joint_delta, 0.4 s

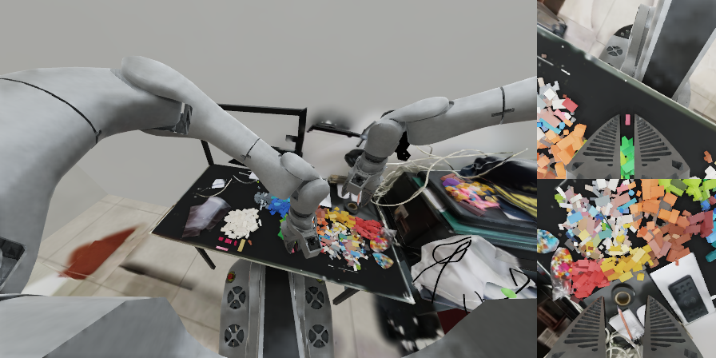R joints 61 -62 -154 -122 -5 -11 60, 311 -326 109, 15 -15 -98, 72 69 0, 70. L joints -27 9 120 -121 -11 33 -56, 142 -63 23, 0 0 -100, -27 96 0, 21. Base. Camera -107 25 597, 75 1 -67, 0 -100 -1

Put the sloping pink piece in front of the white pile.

R500500500500500500500502 L503498503502504498502495 B500500500
